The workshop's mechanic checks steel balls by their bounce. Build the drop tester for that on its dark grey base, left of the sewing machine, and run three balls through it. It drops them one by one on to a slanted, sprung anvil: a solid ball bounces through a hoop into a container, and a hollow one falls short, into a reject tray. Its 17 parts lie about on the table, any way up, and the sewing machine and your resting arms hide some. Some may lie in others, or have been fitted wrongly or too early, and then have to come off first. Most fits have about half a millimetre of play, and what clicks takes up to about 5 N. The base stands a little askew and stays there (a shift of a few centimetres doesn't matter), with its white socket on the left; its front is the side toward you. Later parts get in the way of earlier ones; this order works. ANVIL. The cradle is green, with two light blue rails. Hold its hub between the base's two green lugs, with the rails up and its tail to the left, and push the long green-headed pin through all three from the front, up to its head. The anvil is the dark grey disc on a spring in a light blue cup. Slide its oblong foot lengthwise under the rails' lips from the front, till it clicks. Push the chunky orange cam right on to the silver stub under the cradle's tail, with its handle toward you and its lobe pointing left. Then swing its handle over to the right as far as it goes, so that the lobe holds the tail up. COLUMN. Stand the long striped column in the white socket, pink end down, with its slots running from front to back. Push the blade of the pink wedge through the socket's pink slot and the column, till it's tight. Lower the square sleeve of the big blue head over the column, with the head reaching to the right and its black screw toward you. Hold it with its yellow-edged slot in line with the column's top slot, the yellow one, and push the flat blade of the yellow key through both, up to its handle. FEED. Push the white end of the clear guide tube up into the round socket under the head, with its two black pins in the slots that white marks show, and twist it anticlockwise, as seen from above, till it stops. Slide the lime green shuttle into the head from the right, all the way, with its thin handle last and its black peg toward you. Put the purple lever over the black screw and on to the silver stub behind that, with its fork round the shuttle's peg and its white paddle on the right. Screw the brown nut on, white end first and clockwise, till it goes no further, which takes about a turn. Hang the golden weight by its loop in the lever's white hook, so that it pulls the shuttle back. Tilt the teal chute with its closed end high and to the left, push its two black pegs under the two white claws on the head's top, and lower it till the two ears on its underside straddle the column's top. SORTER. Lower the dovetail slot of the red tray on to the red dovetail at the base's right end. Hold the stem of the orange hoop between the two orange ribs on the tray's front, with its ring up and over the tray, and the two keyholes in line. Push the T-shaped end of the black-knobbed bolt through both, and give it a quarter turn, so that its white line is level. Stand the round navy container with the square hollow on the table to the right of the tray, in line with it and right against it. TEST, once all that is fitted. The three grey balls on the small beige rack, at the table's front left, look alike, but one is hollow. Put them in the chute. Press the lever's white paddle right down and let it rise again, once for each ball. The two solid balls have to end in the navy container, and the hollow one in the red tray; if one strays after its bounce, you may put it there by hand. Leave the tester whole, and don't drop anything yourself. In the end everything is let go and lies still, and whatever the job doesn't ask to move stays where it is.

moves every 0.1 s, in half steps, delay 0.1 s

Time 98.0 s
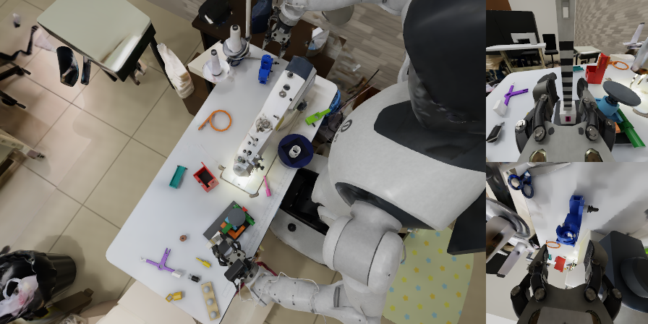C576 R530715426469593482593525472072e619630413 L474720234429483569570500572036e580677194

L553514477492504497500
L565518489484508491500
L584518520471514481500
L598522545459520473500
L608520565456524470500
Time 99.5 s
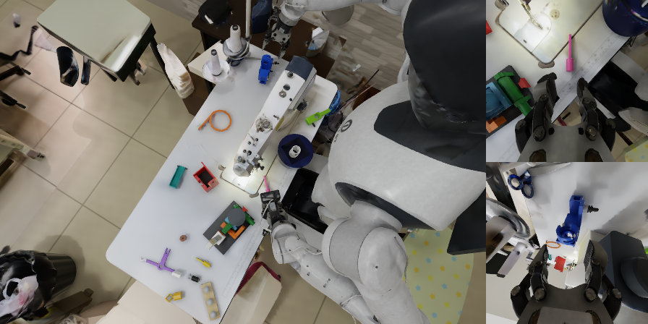C576 R530715426469593482593525472072e619630413 L527741270487575564598498522036e594661186

L501498513e487504494
L498498505e490498491
hold
hold
hold
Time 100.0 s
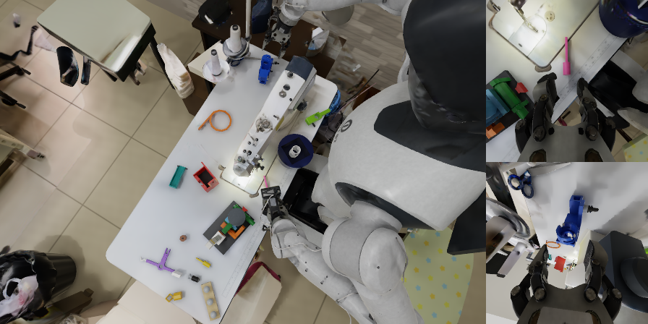C576 R530715426469593482593525472072e619630413 L528741272489576564598497520036e592663186

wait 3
L496516512
L493532526
L493538531
L493536531
L495530526
L496526521
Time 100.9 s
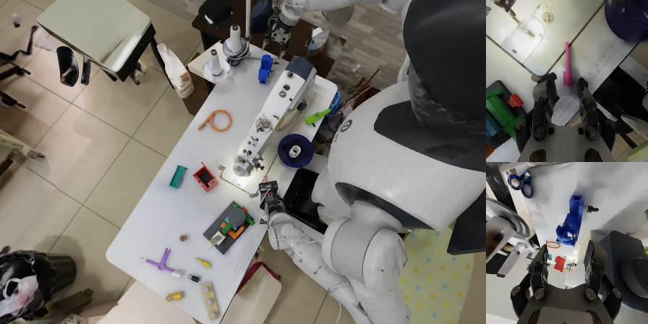C576 R530715426469593482593525472072e619630413 L526747278489576564598498520036e589669190

L498514512
L500506504
hold
hold
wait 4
L500500500503500501464
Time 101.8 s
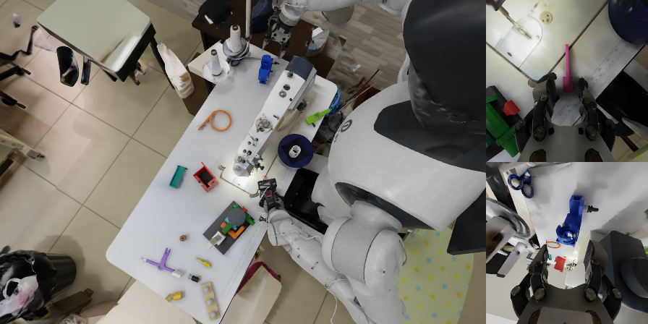C576 R530715426469593482593525472072e619630413 L526750280489576564598498520036e588671192

L500500500503500501464
L503502497500500500477
L503502497497500499483
L503502497499500498483
L502500499500500500483
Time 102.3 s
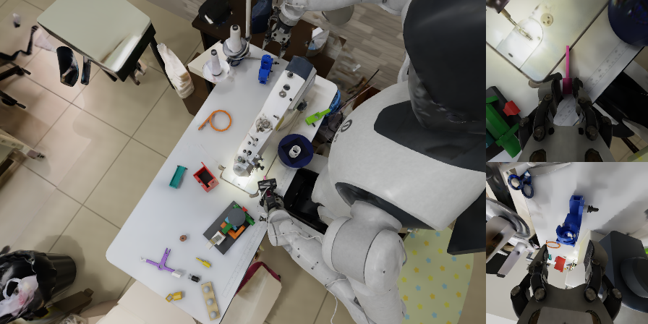C576 R530715426469593482593525472072e619630413 L526750281489576564598498520018e588671192

hold
hold
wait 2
L499478498
L499454496
L487446473505496502490
